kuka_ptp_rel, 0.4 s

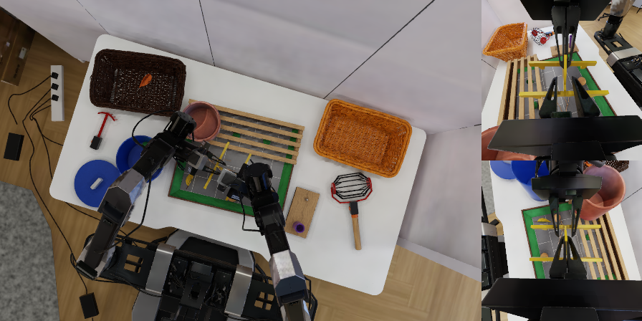R joints 32 127 -104 30 29 -38, 391 1 194, 22 69 -69, 97 -21 9, 4. L joints -18 142 -111 37 -69 70, 400 30 166, -17 -92 -34, -97 21 -9, 29. Camera 395 -37 1415, 3 1 -100, 27 -96 0

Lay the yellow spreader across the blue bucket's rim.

R: PTP_REL {A1 -0.06, A2 0.08, A3 -0.27, A4 0.28, A5 0.10, A6 -0.17}
R: GRIP(0.0)
L: PTP_REL {A1 -0.62, A2 0.20, A3 0.24, A4 -1.51, A5 -0.22, A6 -1.50}
L: GRIP(0.0)
